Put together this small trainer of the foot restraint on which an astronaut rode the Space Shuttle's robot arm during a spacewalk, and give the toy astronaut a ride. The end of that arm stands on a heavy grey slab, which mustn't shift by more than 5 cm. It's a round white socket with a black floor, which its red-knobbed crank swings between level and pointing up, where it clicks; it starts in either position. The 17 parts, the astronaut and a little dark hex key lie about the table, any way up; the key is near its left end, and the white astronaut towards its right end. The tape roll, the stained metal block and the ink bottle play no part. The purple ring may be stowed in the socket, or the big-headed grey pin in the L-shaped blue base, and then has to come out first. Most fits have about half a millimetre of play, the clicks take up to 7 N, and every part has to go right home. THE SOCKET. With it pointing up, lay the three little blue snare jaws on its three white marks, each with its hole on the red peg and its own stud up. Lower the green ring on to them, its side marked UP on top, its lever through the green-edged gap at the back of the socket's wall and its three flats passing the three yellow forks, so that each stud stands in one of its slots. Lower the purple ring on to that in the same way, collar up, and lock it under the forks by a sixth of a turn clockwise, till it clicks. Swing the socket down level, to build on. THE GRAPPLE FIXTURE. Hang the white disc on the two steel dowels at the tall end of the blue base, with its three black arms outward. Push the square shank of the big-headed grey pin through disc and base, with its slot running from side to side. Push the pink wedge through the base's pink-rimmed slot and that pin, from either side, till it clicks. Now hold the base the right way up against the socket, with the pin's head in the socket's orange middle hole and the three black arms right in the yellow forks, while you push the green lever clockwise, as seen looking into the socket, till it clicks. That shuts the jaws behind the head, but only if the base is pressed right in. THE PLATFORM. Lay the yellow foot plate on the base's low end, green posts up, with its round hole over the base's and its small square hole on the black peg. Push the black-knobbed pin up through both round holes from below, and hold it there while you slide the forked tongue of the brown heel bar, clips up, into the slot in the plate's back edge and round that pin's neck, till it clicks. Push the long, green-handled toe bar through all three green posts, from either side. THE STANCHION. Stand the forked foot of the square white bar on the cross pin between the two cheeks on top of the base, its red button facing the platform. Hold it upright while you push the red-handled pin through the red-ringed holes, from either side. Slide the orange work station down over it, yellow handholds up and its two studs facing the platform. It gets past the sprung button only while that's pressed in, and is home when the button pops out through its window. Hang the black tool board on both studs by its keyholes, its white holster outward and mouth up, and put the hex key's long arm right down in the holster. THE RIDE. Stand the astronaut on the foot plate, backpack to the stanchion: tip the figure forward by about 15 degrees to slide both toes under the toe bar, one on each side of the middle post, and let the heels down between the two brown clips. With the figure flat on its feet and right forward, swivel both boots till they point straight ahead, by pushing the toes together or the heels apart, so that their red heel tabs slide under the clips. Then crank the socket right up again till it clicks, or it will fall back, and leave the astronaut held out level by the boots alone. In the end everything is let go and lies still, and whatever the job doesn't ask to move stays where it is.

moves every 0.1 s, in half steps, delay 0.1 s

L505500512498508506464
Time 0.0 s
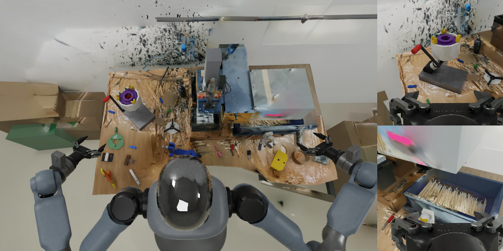C569 R642750331459561568586501551103e622723206 L389751328530559575593499463104e394718187

L510498521499518510464
L512498525497522512473e450442532
L501500514498510506491e469442516
L503502514496510506500
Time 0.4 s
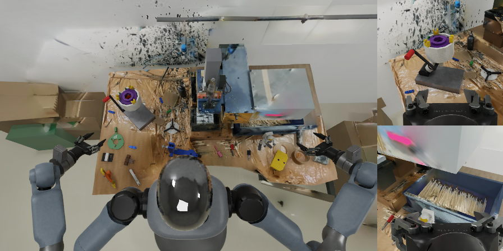C569 R642750331459561568586501551103e622723206 L391750332534561571588505453069e387713191

L506502520497516510500
L510498527497522514500
L503500514499512508500e476464524
L503498516498512506500e476462526
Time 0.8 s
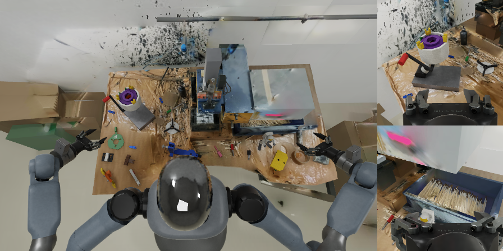C569 R642750331459561568586501551103e622723206 L393750336538565566581511443069e380706199

L504502520497516510500
L508500527497520512500
L503500516499512508500
L503498516499512508500
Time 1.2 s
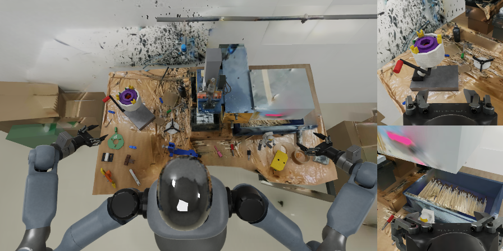C569 R642750331459561568586501551103e622723206 L395750340540569561574514434069e375702205

L508500519497516510500
L512498527497520512500e472478552
L503500516498512506500e484480529
L503500516498512506500
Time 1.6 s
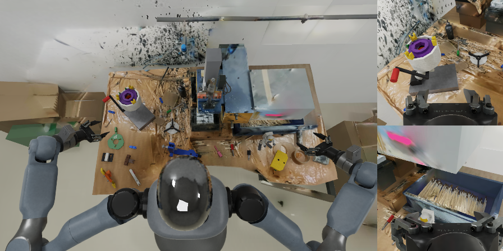C569 R642750331459561568586501551103e622723206 L397749344542572555565518426069e371699213

L506500520497516510500
L510496527497520512500
L503498518498512506500
L503498518498512506500
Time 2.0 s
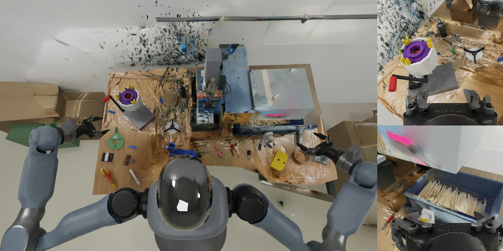C569 R642750331459561568586501551103e622723206 L398749348543576549554521419069e367698222

L506500522499516510500
L512498527499520512500
L505500516499512508500
L505498518499512508500
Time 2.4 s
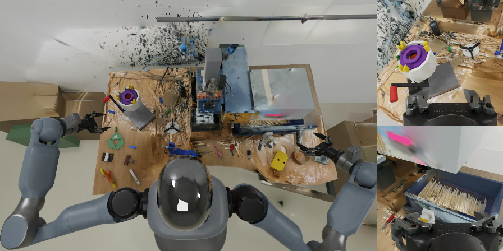C569 R642750331459561568586501551103e622723206 L400749352543579543544523413069e364698230

L506498522497518510500
L512496527497520510500
L501498518498510506500
L503500518498512506500
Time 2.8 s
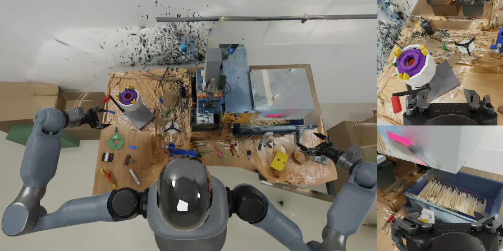C569 R642750331459561568586501551103e622723206 L401749356542583537532524409069e363698239

L506500522499518510500
L512498527499520512500
L503496518499510508500
L506494520498512506500
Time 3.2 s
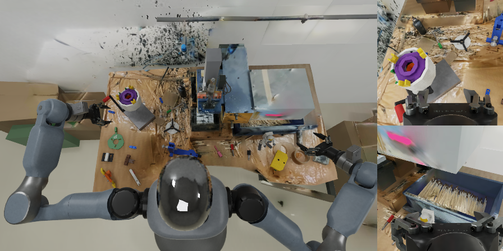C569 R642750331459561568586501551103e622723206 L403749360540586531520525405069e362698248

L506496524499516510500
L510494529499520512500
L505494518500512506500
L506494520500512506500
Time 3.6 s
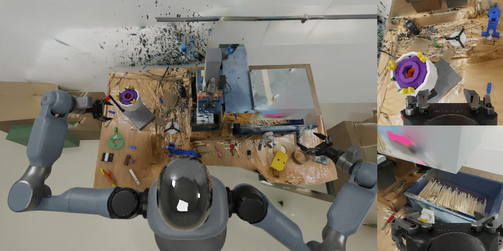C569 R642750331459561568586501551103e622723206 L405749364537589525507525403069e362698258

L506496524499516510500
L512494531497520512500
L503496518498512506500
L506494520500512506500
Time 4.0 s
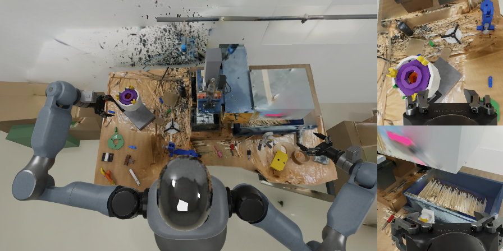C569 R642750331459561568586501551103e622723206 L407748368534592520493523403069e363697268

L506496522499516510500
L512494529497520512500
L501494518498510506500
L501494518501510508500
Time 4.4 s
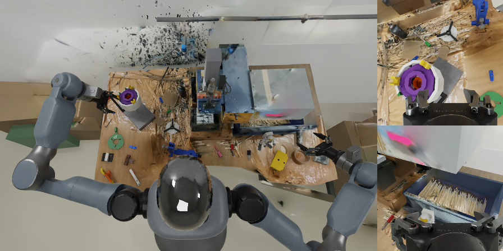C569 R642750331459561568586501551103e622723206 L408748372530594515481521404069e365691276

L504498522499516510500
L512496529497522512500
L501496518499510508500
L501496518499510508500
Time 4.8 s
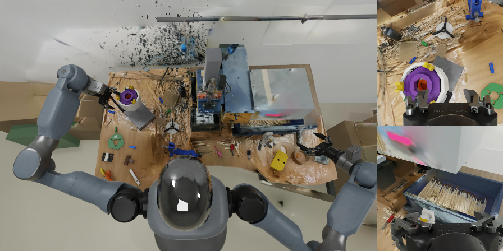C569 R642750331459561568586501551103e622723206 L410747376524596511469518407069e368685283

L504498522499516510500
L512494527497520512500
L503496516498510506500e520462525
L501496518498510506500
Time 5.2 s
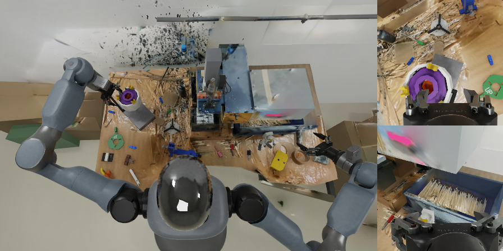C569 R642750331459561568586501551103e622723206 L412747380519598507457515411069e372679289

L502498520499514510500
L510496523499516510500
L503502518497514508500e528458526
L501502516497512508500e530454524
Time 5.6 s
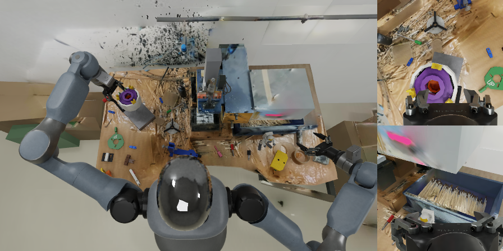C569 R642750331459561568586501551103e622723206 L413747384514599504448511415069e376675294

L499494518501510508500
L503494516500510506500
L503498514498508506500e527466518
L503502512498508506500e531460516
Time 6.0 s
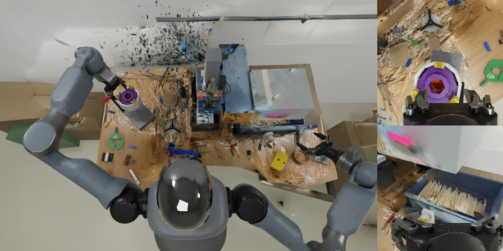C569 R642750331459561568586501551103e622723206 L414746387510599502441508420069e381669298

L499496512500506506500
L499496510500504504500
L501498508500506504500
L501500508498506504500e529464512
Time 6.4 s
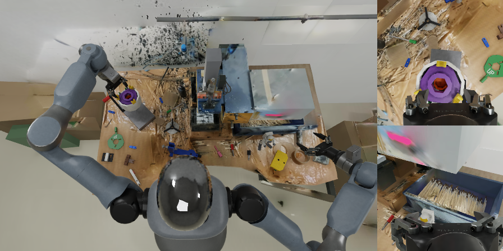C569 R642750331459561568586501551103e622723206 L414746389506600502437506423069e386663301

L503502508498506504500e535458513
L497494512500506506500
L499496510500506504500
L503500510498506504500
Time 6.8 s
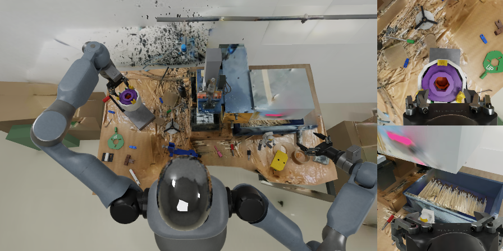C569 R642750331459561568586501551103e622723206 L415746391503600501433503426069e391658304

L501502508498506504500e529476512
L503500508500506504500e533470511
L497494510500506506500
L501496508
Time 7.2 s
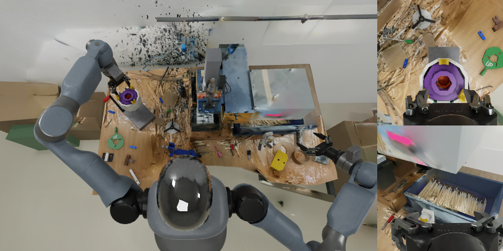C569 R642750331459561568586501551103e622723206 L415746392501600500429501429069e395655306

L500500504
Le508494503
Le508492503
hold
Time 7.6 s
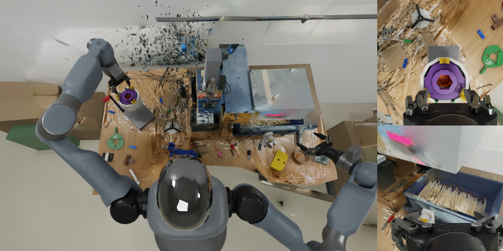C569 R642750331459561568586501551103e622723206 L415746393500600500429500430069e397654306

hold
hold
hold
hold
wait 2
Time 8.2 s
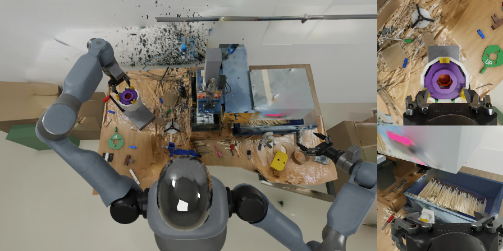C569 R642750331459561568586501551103e622723206 L415746393500600500429500430069e397653306

L502512500
L502522500
L502528496
L502530494
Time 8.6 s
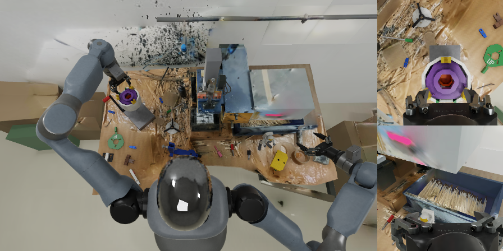C569 R642750331459561568586501551103e622723206 L416748394500600501429500430069e398653307

L500524496e511496507
L500524496e513494507
L500518496
L502516496
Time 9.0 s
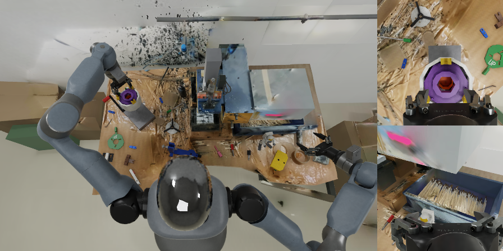C569 R642750331459561568586501551103e622723206 L416752393500600500429500430069e399653308

L502516496
L500518496
L500518496
L500516496
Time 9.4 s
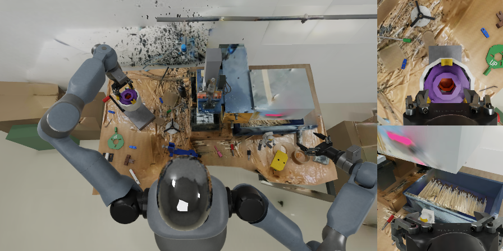C569 R642750331459561568586501551103e622723206 L417754393500600501429500430069e399654308

L500514496
L498514496
L498514496
L498514496e506500506
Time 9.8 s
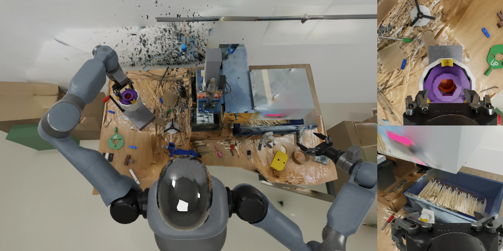C569 R642750331459561568586501551103e622723206 L417756393500600500429500430069e399654308

L500514496e506500506
L500512496
L500512498
L500514498
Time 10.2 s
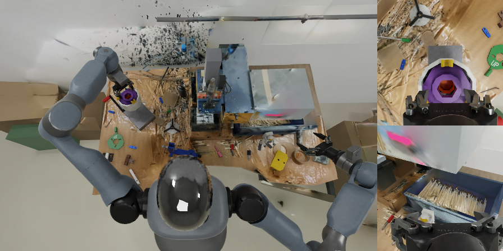C569 R642750331459561568586501551103e622723206 L417758393500600500429500430069e399654309

L500516496
L500512496
L500508496
L498506496
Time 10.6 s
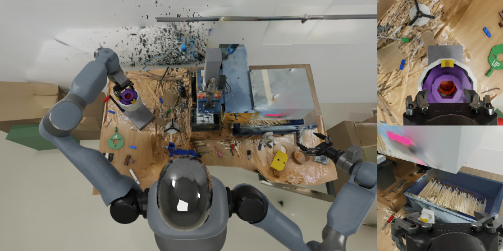C569 R642750331459561568586501551103e622723206 L417759393500600500429500430069e399655309

L498506496
L500504498
hold
L500502500498498500474
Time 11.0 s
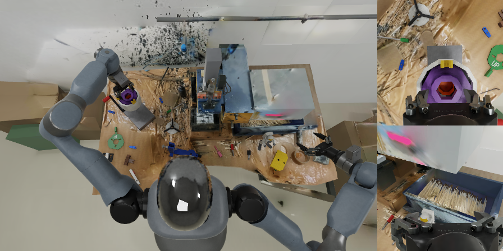C569 R642750331459561568586501551103e622723206 L417760393500600500429500430069e399655309

L500500500498498500474
L500500500500500500481
L500500500500500500483
L500498500500500500483
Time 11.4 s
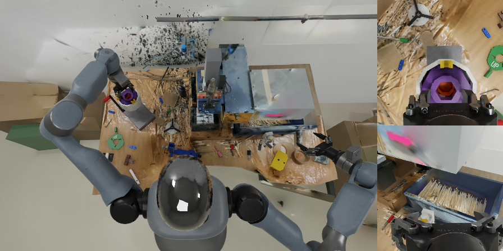C569 R642750331459561568586501551103e622723206 L416760392500600499429499430060e400655310

L500498500500500500483
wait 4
L500500502500486500490
L500500502500474500490
L498500500500470500490
L498500500500468500490
L498500500500468502490
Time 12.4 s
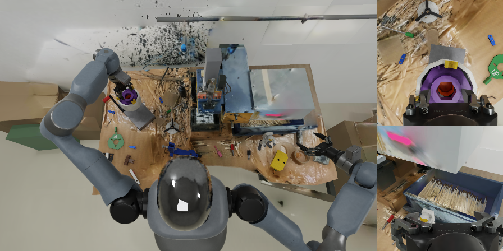C569 R642750331459561568586501551103e622723206 L416760392500600499446499416060e400655310

L500500500500470502490
L498500500500470500490
L498500500500468500490
L498500502500468500490e514486501
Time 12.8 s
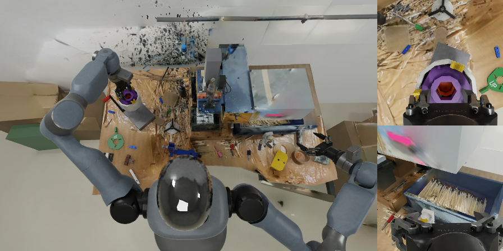C569 R642750331459561568586501551103e622723206 L417760392500600499464499407060e401654310

L500500502502470500490e514486501
L498500502502470502490
L500500500500470500490
L500500500500468500490
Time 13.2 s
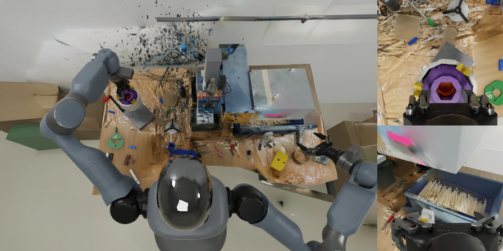C569 R642750331459561568586501551103e622723206 L417760392500600499489499401060e402652310

L498500500500468500490
L498500500500470502490
L498500500500470502490
L500500500500470500490
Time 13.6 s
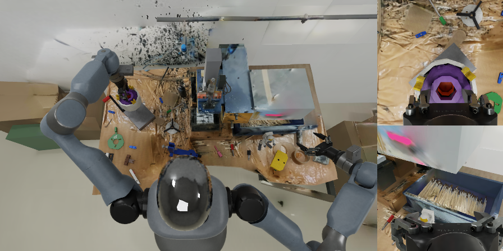C569 R642750331459561568586501551103e622723206 L417760392500600499513499401060e403652310

L498500500500468500490
L498500500500482500490
hold
hold
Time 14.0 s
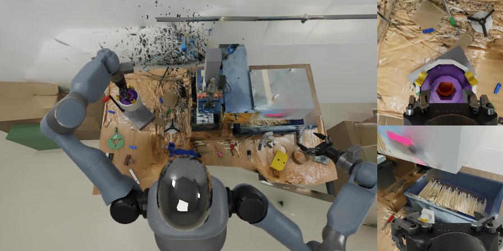C569 R642750331459561568586501551103e622723206 L417760392500600499526499403060e403652310

hold
L500498500
L502496500
L502494500
L502492500
L502492500
L502492500e514486499
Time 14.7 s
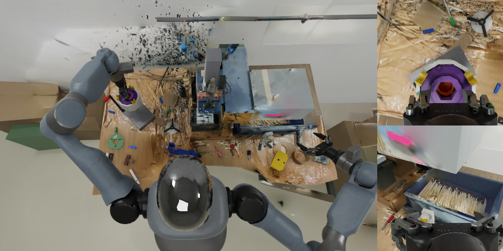C569 R642750331459561568586501551103e622723206 L417759392500600499526499403060e403651310

L500494500e516484499
L500494500
L500494500
L502492500
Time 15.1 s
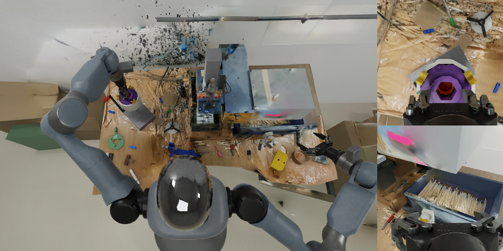C569 R642750331459561568586501551103e622723206 L417758392500600499526499403060e405650310

L502490500
L502488500
L500490500
L502490500e514486499
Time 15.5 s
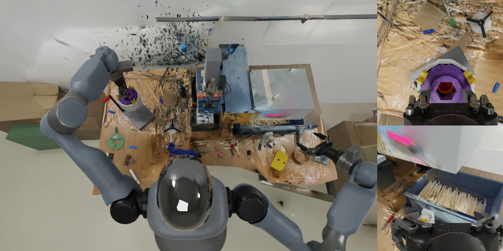C569 R642750331459561568586501551103e622723206 L417756392500600499526499403060e406648309

L502490500e516486499
L500488500
L500490500
L502490500
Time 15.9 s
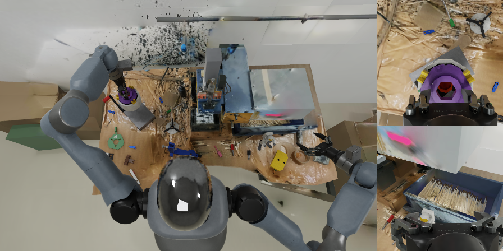C569 R642750331459561568586501551103e622723206 L417755392500600499526499403060e407647309

L502490500
L500490500
L500490500
L502492500e512488499
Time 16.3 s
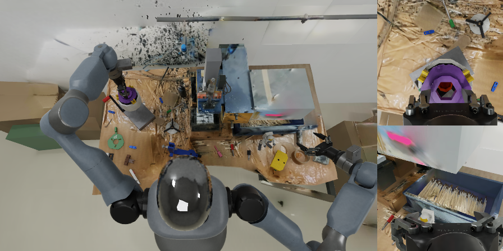C569 R642750331459561568586501551103e622723206 L417753392500600499526499403060e407646309

L502492500e514488499
L500490500
L500488500
L502488502
